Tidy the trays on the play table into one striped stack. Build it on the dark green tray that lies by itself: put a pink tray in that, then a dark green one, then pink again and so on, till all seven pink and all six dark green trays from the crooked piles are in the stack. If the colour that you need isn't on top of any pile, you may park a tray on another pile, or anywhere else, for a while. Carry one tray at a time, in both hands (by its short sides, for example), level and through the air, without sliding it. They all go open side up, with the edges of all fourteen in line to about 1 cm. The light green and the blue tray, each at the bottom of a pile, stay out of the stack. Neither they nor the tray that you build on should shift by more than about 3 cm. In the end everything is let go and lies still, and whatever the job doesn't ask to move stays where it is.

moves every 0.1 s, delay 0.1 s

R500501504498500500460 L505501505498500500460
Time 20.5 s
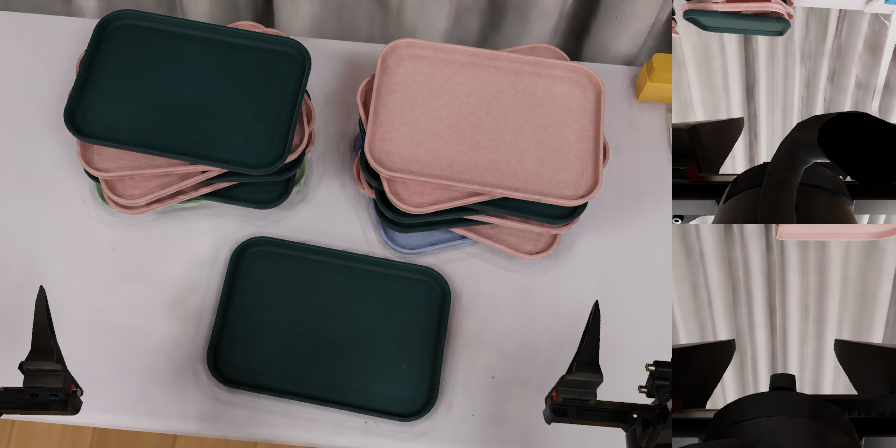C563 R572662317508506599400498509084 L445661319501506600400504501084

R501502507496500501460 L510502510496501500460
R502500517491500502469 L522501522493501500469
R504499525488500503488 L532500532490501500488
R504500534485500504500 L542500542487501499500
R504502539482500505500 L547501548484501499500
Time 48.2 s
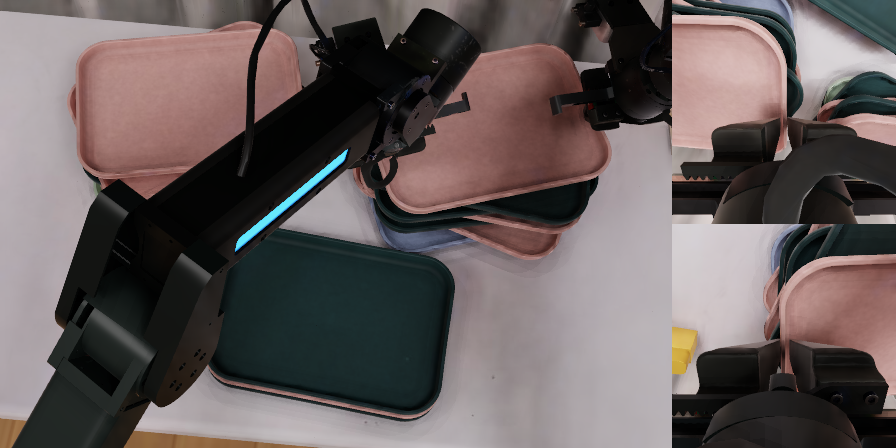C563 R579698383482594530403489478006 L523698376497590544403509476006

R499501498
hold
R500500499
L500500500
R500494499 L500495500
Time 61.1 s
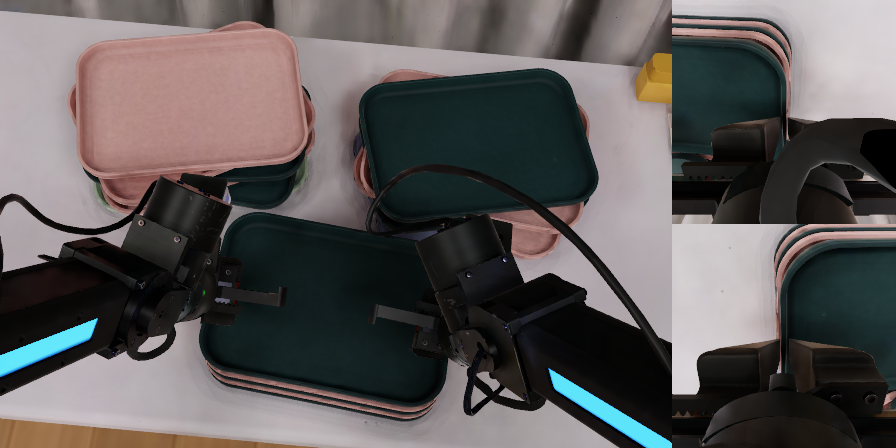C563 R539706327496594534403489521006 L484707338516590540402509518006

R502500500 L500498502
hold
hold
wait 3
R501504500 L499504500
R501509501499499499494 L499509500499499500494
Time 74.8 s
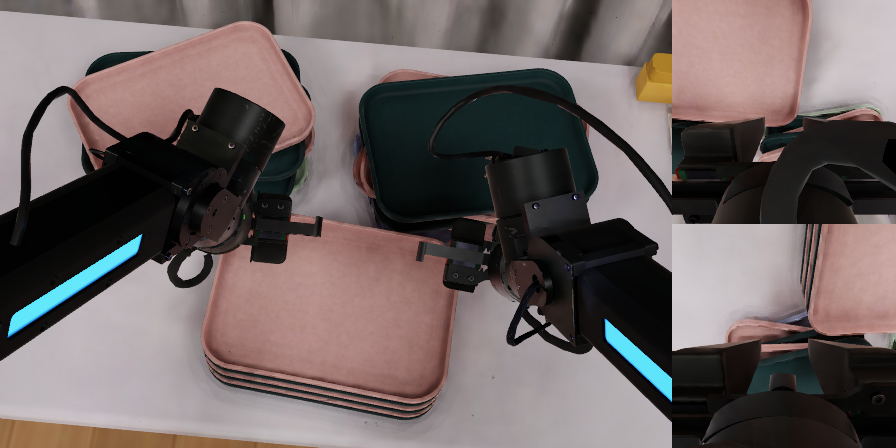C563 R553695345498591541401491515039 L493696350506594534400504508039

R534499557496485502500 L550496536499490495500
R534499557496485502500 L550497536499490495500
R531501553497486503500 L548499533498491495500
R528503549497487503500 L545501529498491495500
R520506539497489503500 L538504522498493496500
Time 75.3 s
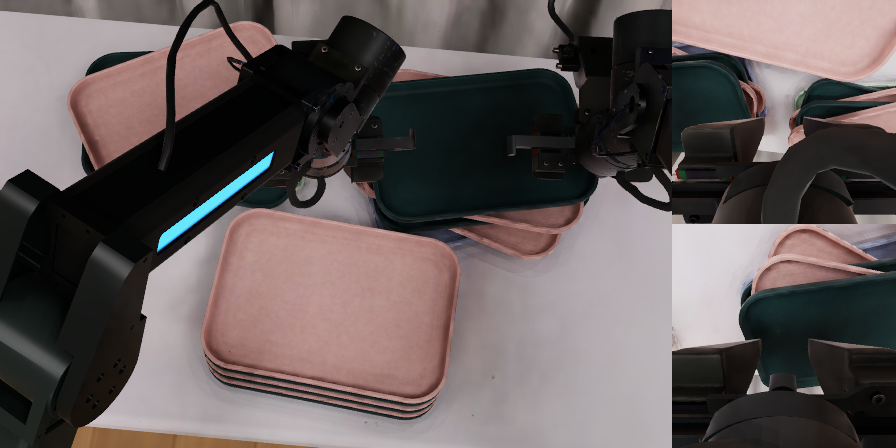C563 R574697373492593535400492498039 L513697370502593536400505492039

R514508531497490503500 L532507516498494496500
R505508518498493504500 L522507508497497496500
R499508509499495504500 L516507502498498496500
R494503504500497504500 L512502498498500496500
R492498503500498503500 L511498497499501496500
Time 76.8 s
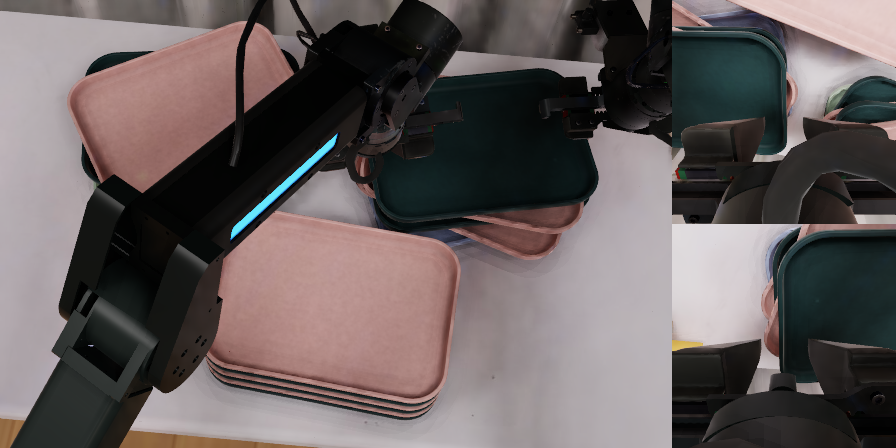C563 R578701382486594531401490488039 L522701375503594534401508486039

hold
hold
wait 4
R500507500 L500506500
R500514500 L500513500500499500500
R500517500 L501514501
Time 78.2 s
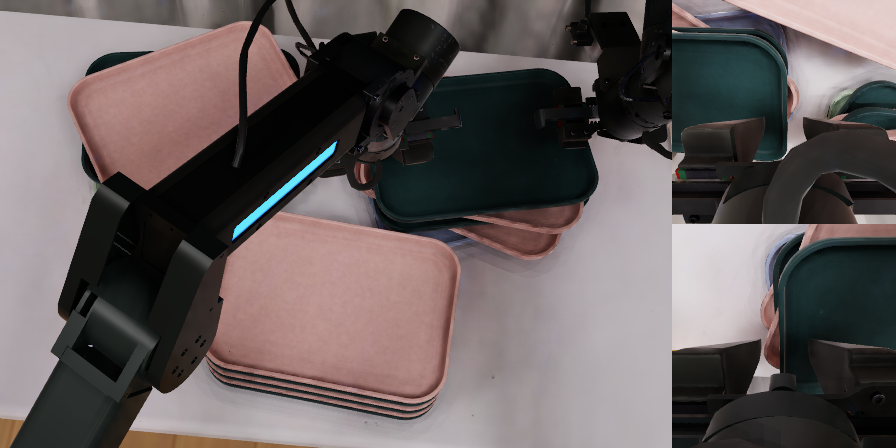C563 R578705382486594532401489488039 L523704375504594535401509486039

R500503500 L499506499
R500504500 L499505499
R500503499 L500503500
R500502499 L499503500
hold
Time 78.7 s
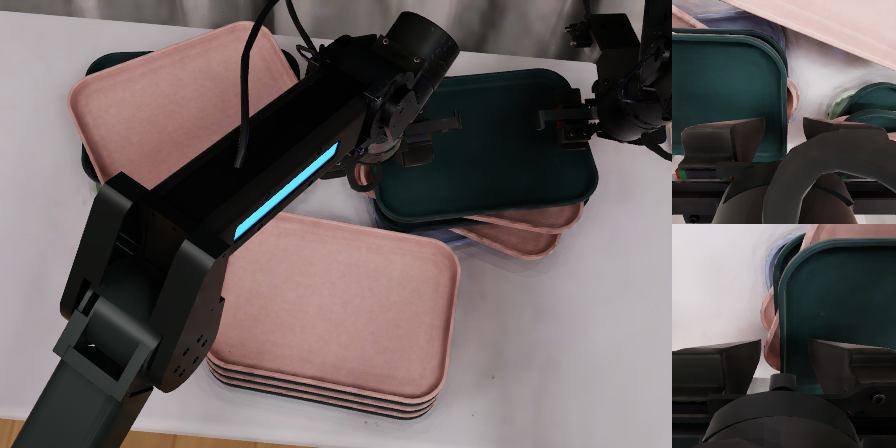C563 R578706382486594531401489488039 L523706375504594534401509486039

hold
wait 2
R501500500499500500460 L500500499500500501461
R501500500499500500460 L500500500500500501461
R500500499500500500475 L500500500500500500475
R500500500500500500494 L500499500500500500494
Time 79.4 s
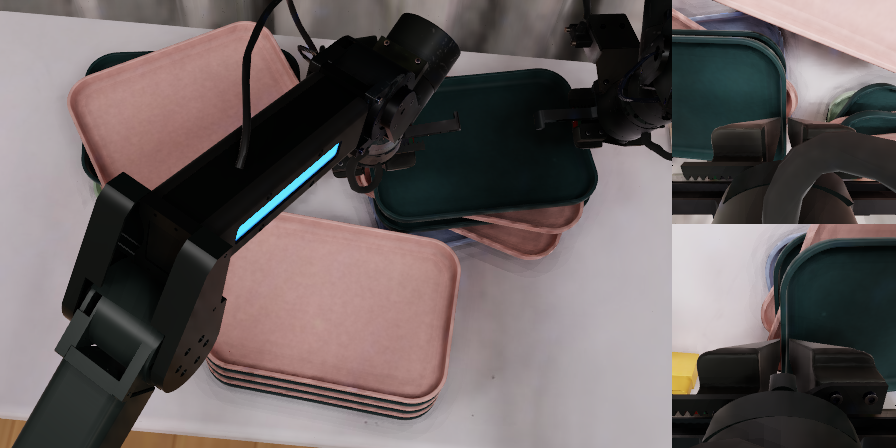C563 R578706382486594531401489488006 L522706375503594534401508485006

R500500500500500500494 L501499500501500500495
R500500500500500500494 L500499500500500500495
R500500499
hold
R500499500
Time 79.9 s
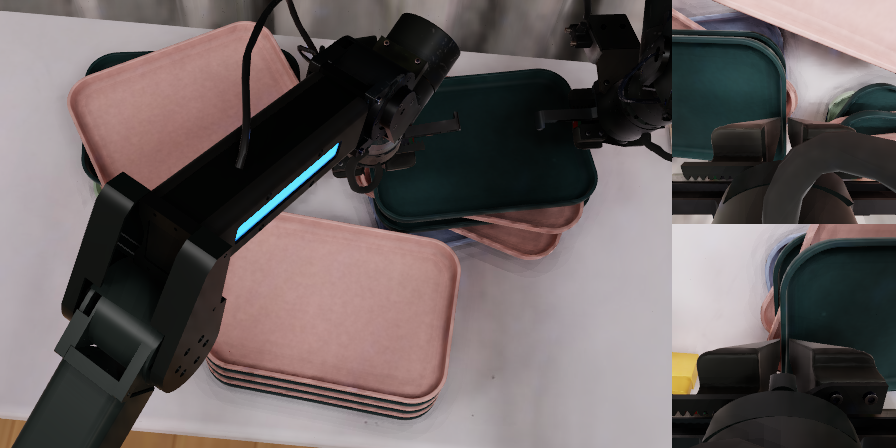C563 R578706382486594531401489488006 L522706374503594534401508485006

L500499500
R500495500 L500495500
R500490500 L500491500
R498479496 L498480498
R496470493 L496471496501501499495
R484471479501503500494 L484472486502504500495
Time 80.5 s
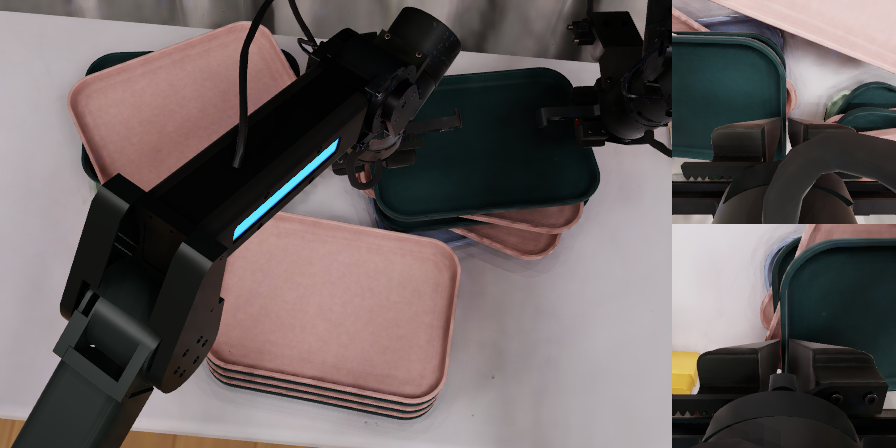C563 R578701381486594531401489489006 L522701373503594533401508486006

R475478467500506500494 L474479479501506500495
R469486458501508500494 L467487474501508500495
R466489455502509499494 L464489473503509500495
R464491453503510499494 L463492472504510500495
R464492453503510499494 L464492473504510500495
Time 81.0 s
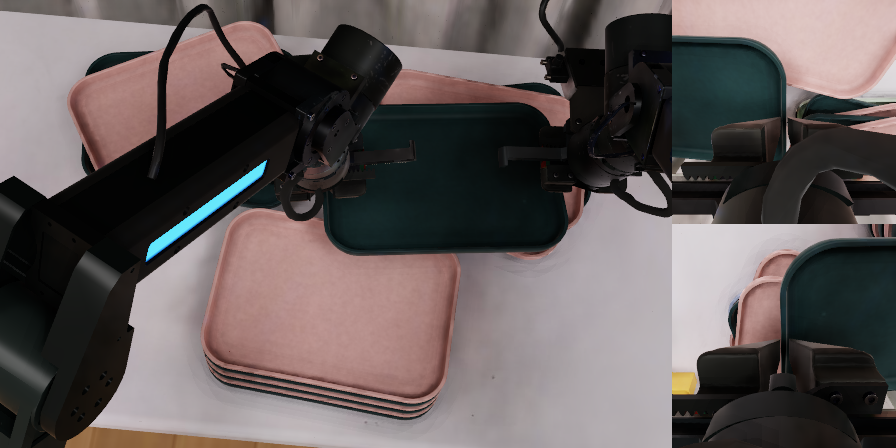C563 R563695359490595531401489501006 L506695358507595531400508497006

R464494453503510500494 L464495473504510500495
R463496453503510500494 L465496472503510500495
R465499455502510500494 L466499474503510500495
R467502457502510500494 L468502475503509500495
R474507466502508500494 L475507481504508499495
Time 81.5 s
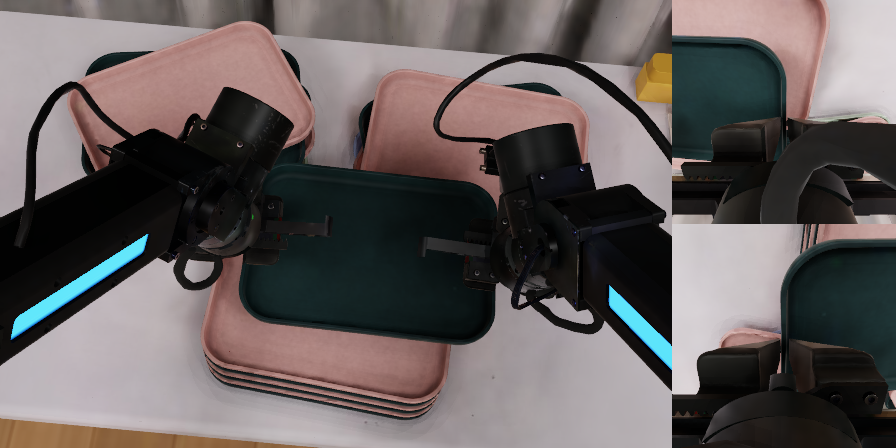C563 R545696334495594533402490515006 L489696342512595530401509512006

R480510474502507500494 L481509487504506499495
R489509488503505499494 L490508496504504500495
R495507496503503499494 L495506501504503500495
R500502502503502499494 L499501505504501500495
R501500503 L500498505503501500495
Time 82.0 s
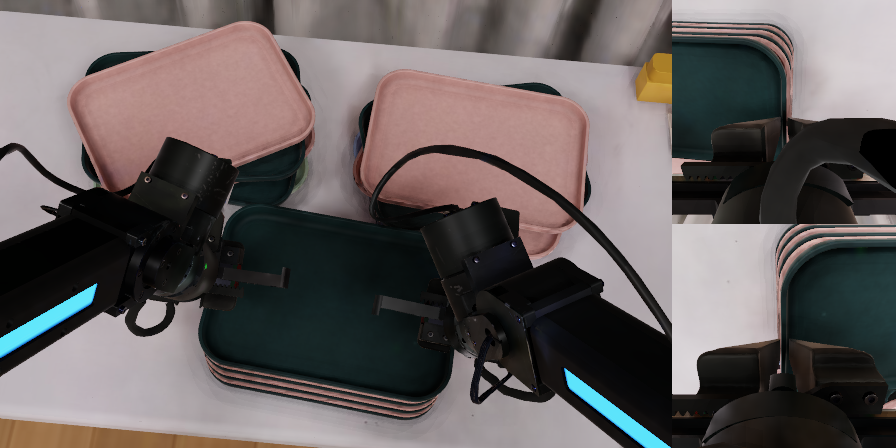C563 R539700327497594534403490520006 L484701337514594530402509517006

R501498503 L500497505
R501498503 L500497504
R501498503 L500497504
R501498503 L500497504
R501498502 L500497503
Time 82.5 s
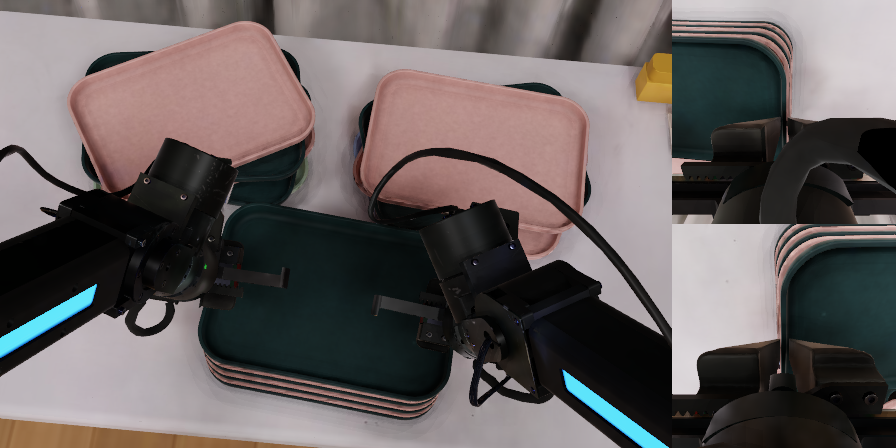C563 R539700327497594534403489520006 L484701337514594531402509518006

R501498502 L500498502
R501499501 L500498501
L500498501
hold
hold
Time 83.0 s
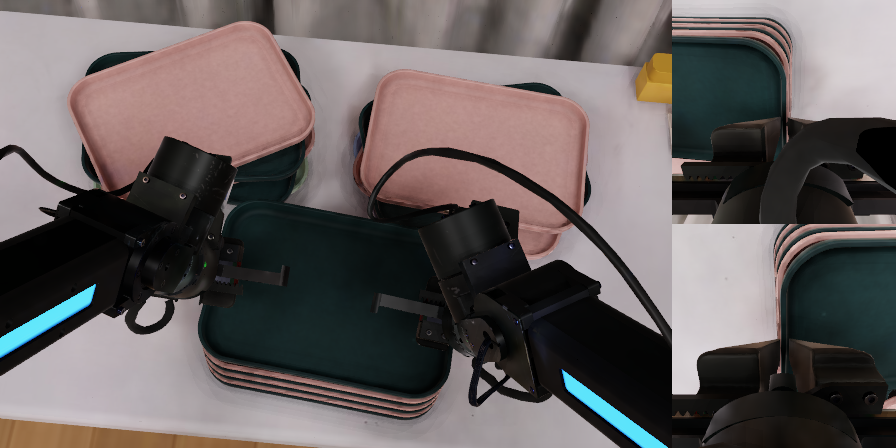C563 R539700327497594535403489521006 L484701338514594532402508518006

hold
R501504500 L500504500
R501508500 L499508500
R500509500 L499509500
R500508499 L500509499
R501505498 L500506499
R501504498 L500504499
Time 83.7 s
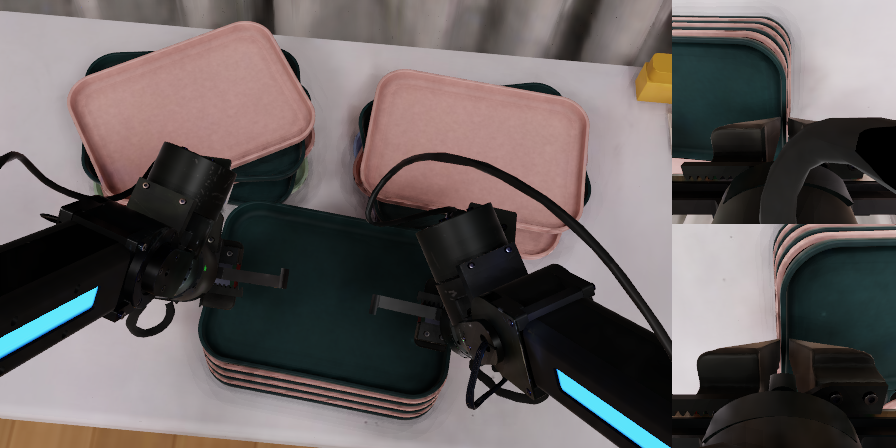C563 R539702328498593536403490521006 L484703338514593533402508518006

R501503498 L500503499
R501502499 L500503499
R501502499 L500503499
R501503498 L500503499
R501502499 L500502498
hold
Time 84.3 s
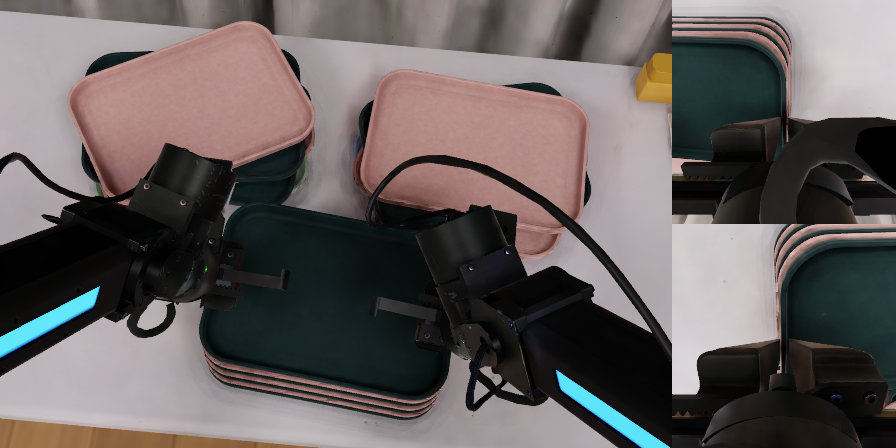C563 R539703328498593536403490521006 L484703338514593533402509519006

hold
R500500499499500500534 L499500499499499500535
R500500499499500500534 L499500499499499500535
R500493500499500501526 L500494499499500500525
R498487501500500501507 L501489499499500499506
R502477507 L505478505
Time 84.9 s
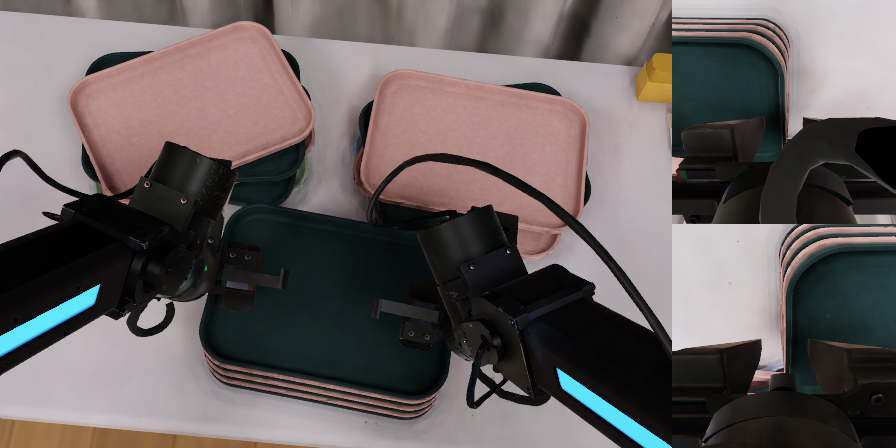C563 R540702327499594534403491521039 L484702338513594532402508518039

R507471512 L510471510
R521478526 L523478525501500499500
R530490536 L533490535501500499500
R538501546 L541502544502499499500
R539504550 L543506548502499499500
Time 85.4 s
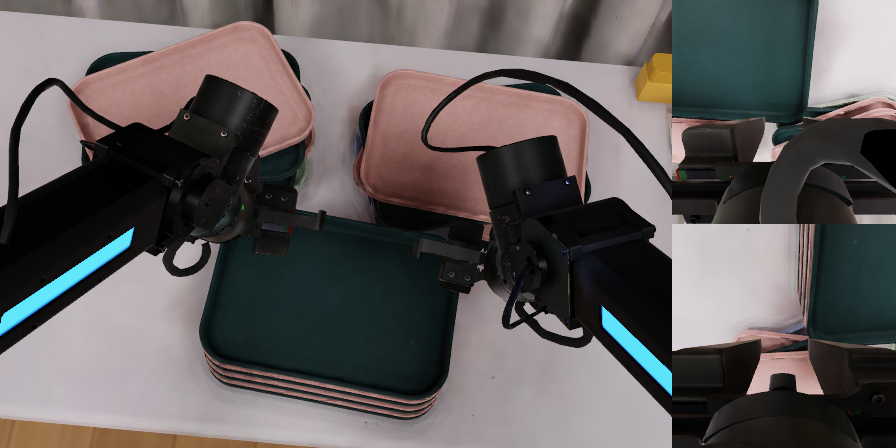C563 R550694339500594534403492523039 L494694351515593535402508519039

R540506553501498502500 L545508550502499499500
R540507554501498502500 L544509550502499499500
R537509551501498502500 L541512546502499500500
R534510546500498502500 L537514542501499500500
R525513536500498502500 L529517532
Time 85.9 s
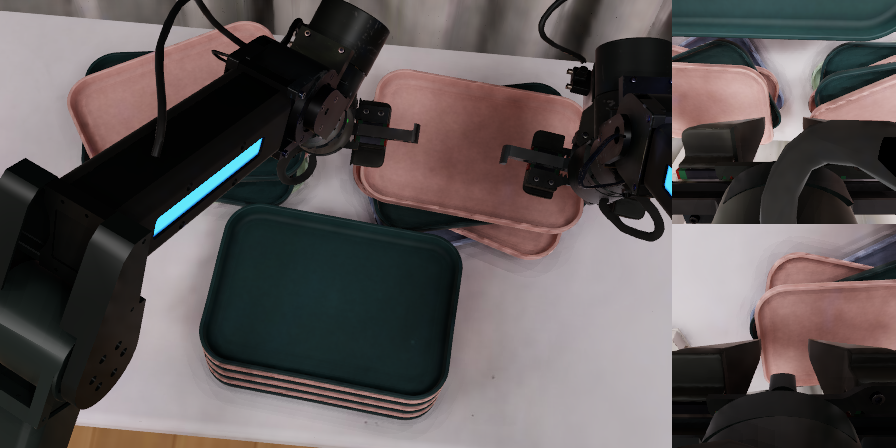C563 R573699366500594534403492523039 L517698378516590541402509519039

R518515528500498503500 L522519523500499500500
R508514516500498503500 L512518512
R502511509500498503500 L506515505
R497505506 L502509501
R496501505 L501505500
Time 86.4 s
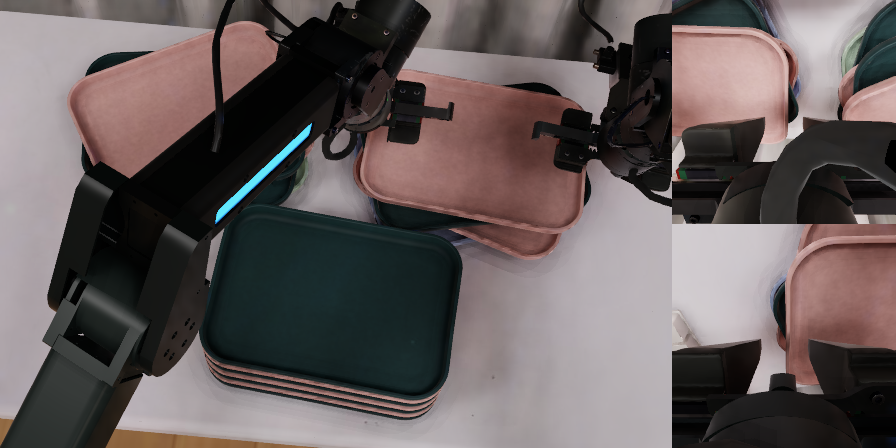C563 R579705372499595532403492521039 L523704384515590541402508518039

R496499505 L502503500
R496499504 L502503500
R496499504 L501503499
R496499504 L501504498
R497499503 L501503499
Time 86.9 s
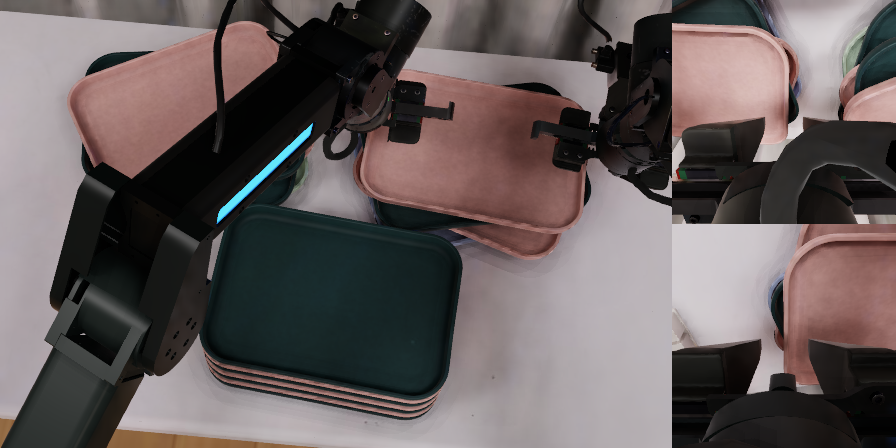C563 R579705373498594533403490521039 L523704385515590541402508518039

R498500502 L501502499
R499500501
hold
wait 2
R500507500501501500500 L500506501
R499514500 L500513501
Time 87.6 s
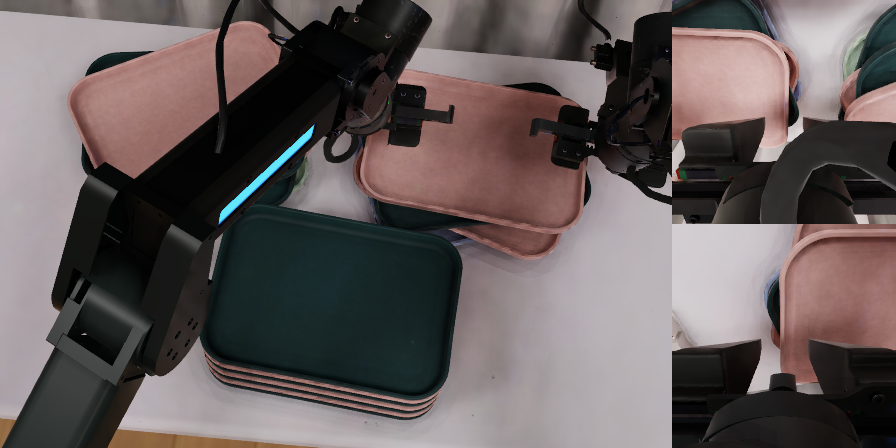C563 R579705374497594535403489521039 L523706384515590541402508518039

R499515499 L500514501
R500513499 L500513501
R500506500 L500507502
R500503499 L500503502
R500502498
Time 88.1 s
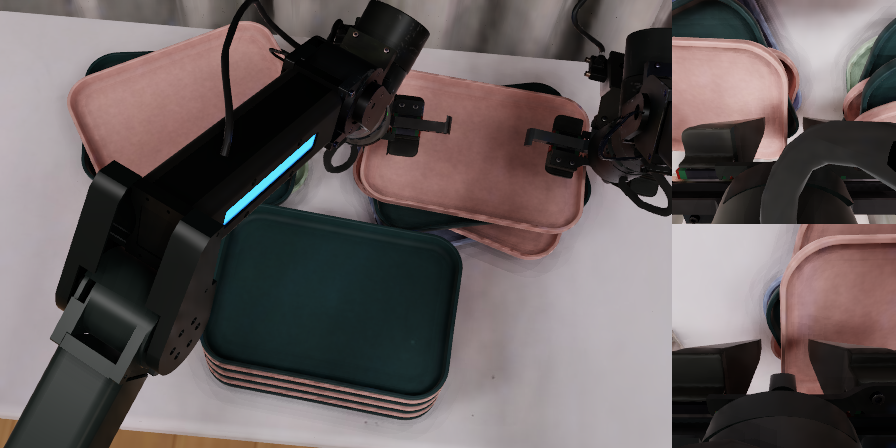C563 R578710374497594535403489521039 L523710384515590541402508518039

R500502498
hold
hold
hold
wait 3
R500499500500500500461 L500500500500501500461
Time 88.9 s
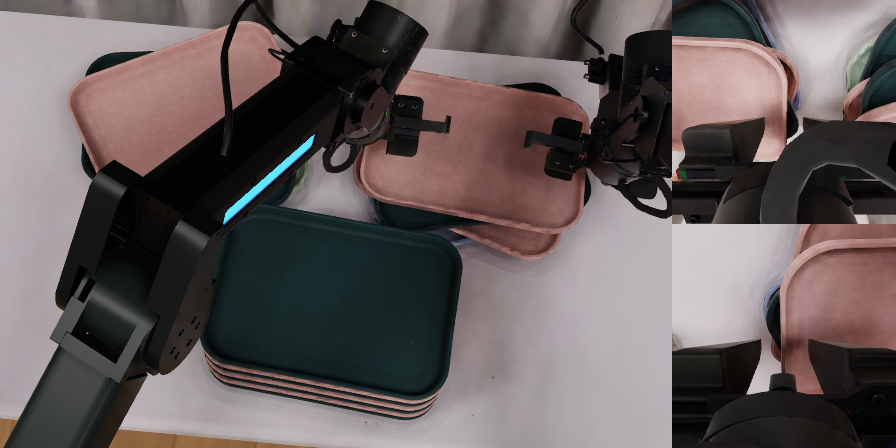C563 R578710373497594535403489521039 L523710385515590541402509518039

R500499500500500500461 L500500500500501500461
R500500500500500500475 L500500500500500500475
R500499500500500500494 L500499500500500500495
R500499500500500500494 L500500500500500500494
R500500500500500500494 L500500500500500500495
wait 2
R500499500 L500499500
hold
R500494500 L500494499
R500489500 L500489499
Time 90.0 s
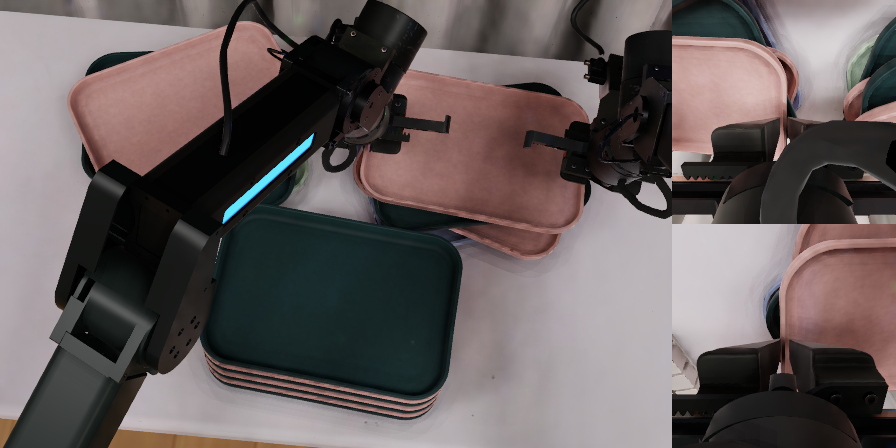C563 R578710373497594534403489521006 L523710385516590541402509518006

R497474497 L497474496
R495461495 L493460494
R482458481 L480457479
R470463466 L469463465
R461477455 L460475455
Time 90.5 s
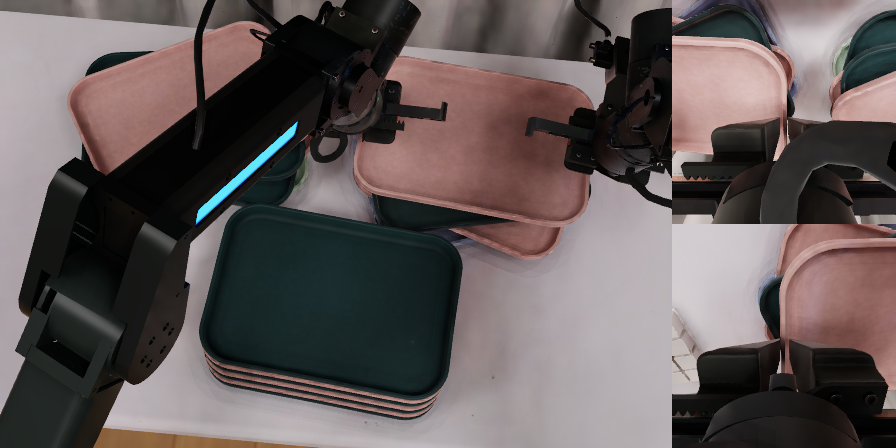C563 R572696365496594534403489521006 L517696376516590540402510518006

R458485453 L458485452
R456494451 L457493451
R456496452 L457495452
R458499454 L458498454503500501494
R460500455 L459500455503500501494
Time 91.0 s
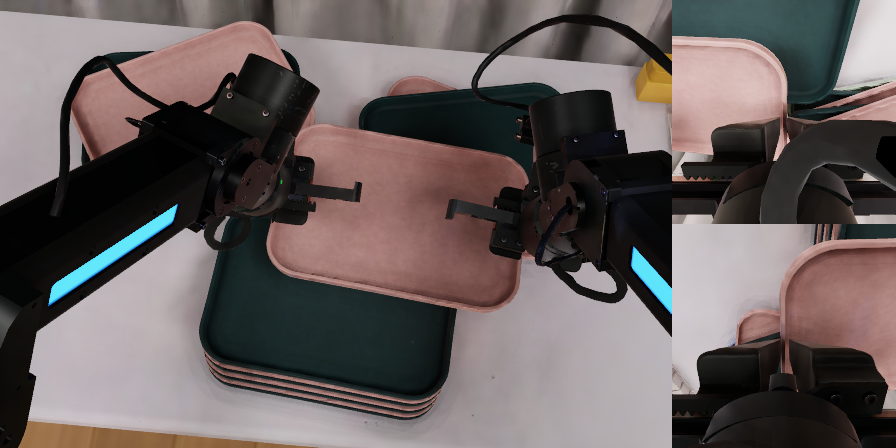C563 R551693340497594533403489521006 L496693351516591539402510517006

R467504464 L467503464503500500494
R474507471 L472506472503500500494
R485509485 L484507485503501500494
R493509494 L492506495503501501494
R498504501 L497501502503500501494
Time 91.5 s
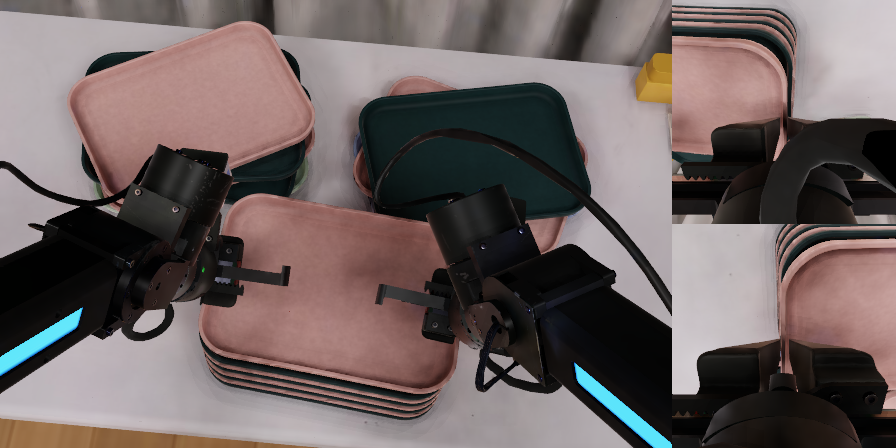C563 R539697327497594533403489521006 L485697338516591539402510517006

R500500502 L498498502
R501499502 L499497502
R501499502 L499497502
R501499502 L499497502
R501498502 L499497502
R501499502 L499497502
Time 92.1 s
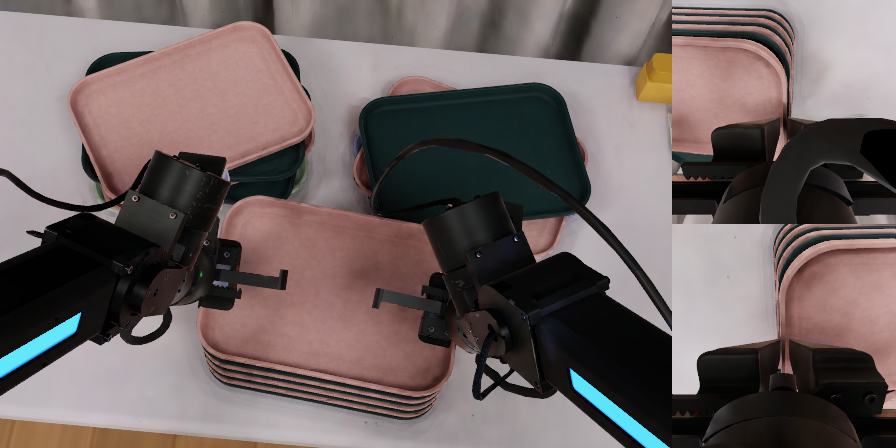C563 R539697327497594534403489521006 L484698338516590540402510518006

L500498502
L500499501
hold
hold
hold
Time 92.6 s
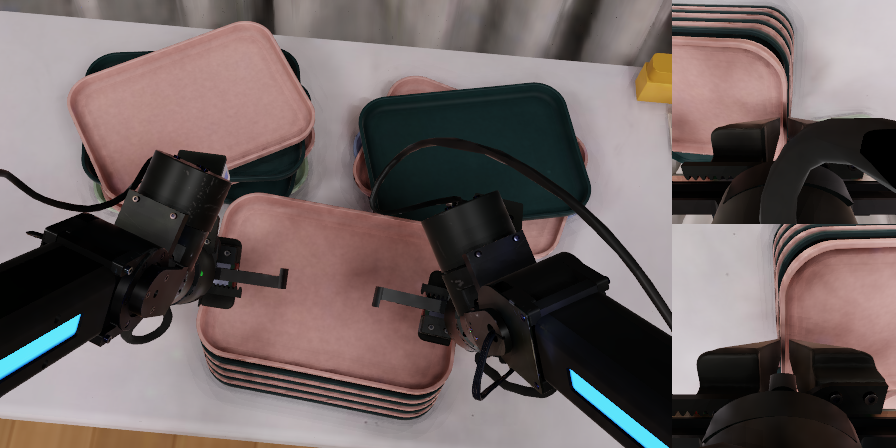C563 R539697328497594535403489521006 L484698338516590541402509518006

R500504500 L499504500
R500508500 L498508499
R500509499 L498509499
R500508499 L499509499
R501505499 L500505500
R501503500 L500503500
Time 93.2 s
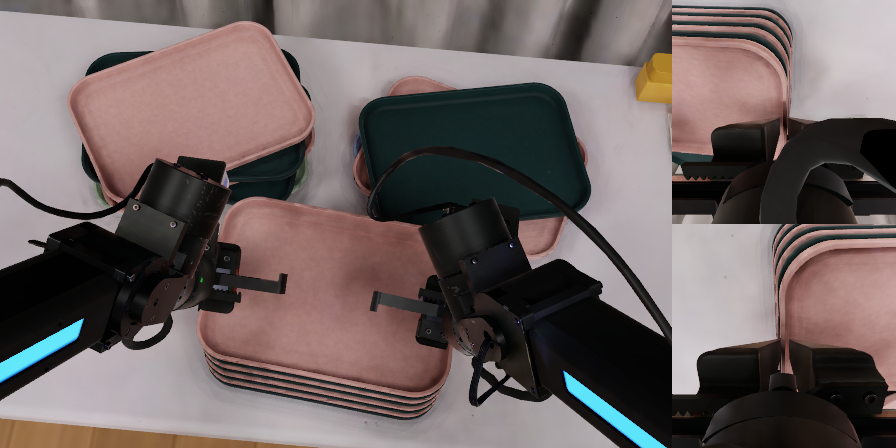C563 R539700328497593536403489521006 L484700338515590542402509518006

R501502499 L499503499
R501502499 L499503499
R501502499 L500502499
R500502499 L500502499
R500502499 L499502499
R500502499
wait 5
R500500499499499500534 L500500499500500500534
R500500499499499500534 L500500499500500500534
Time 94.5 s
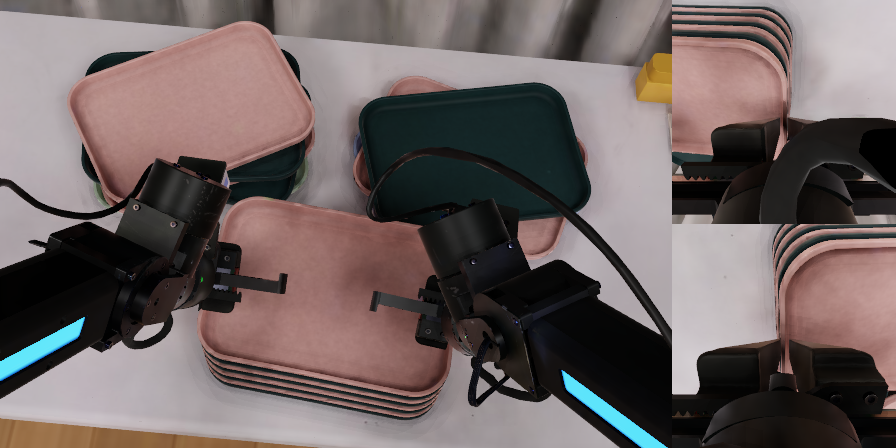C563 R539700328498593536403490521013 L484700338515590542402508518014

R500494499499499500526 L500494499500500500526
R499487501500499501507 L503487501500500499507
R503474508 L507475505
R507467514501498501500 L511467509501498498500
R519471530501494501500 L522471519501495498500
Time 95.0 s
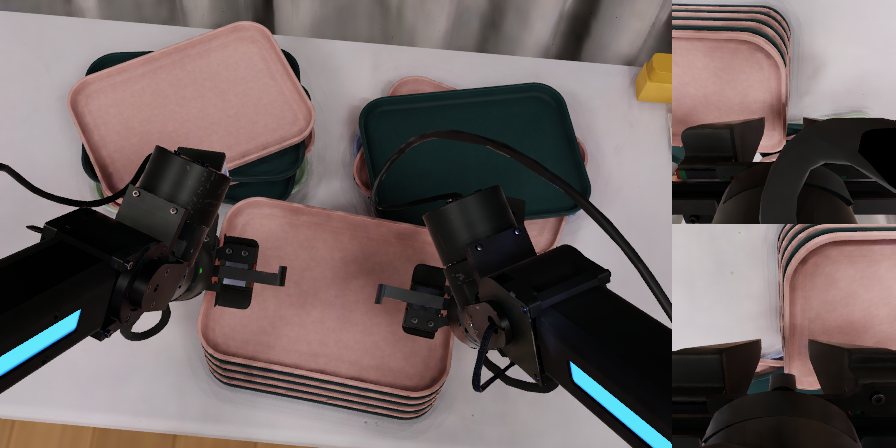C563 R541693330498594535403491521039 L485694340514590541402508517039

R529480541500491501500 L530480527500492499500
R536491550500489501500 L536492532500491499500
R535497553500487501500 L537499534500490499500
R535503555501487501500 L538504535500489499500
R535507556501487501500 L539508536500489499500
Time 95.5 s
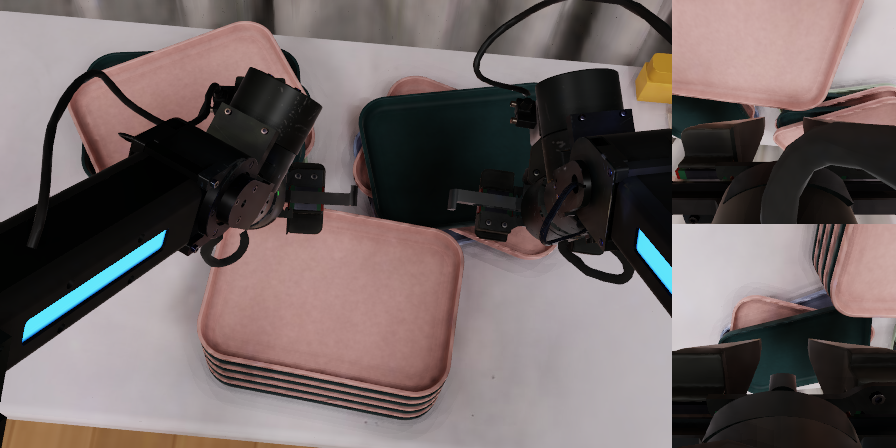C563 R559690353494594533401491510039 L501690356510590543400508505039

R534512555501487501500 L538514535500489499500
R533516553501487501500 L537518534499489499500
R528521547501488502500 L534523530499490500500
R525524542500489502500 L530527525500491500500
R516525531500492502500 L522528517500493500500
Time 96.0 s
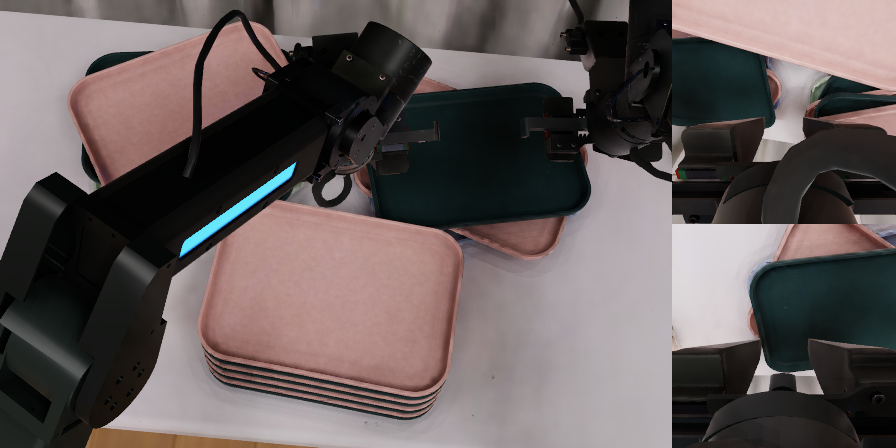C563 R576700377490594531401491495039 L519699372503590544401508491039

R510525522501494502500 L516527513500495500500
R502518512501496502500 L509520507500497499500
R500511509502497502500 L506515503
R498502507503498502500 L505506502
R498499506503498502500 L504502501
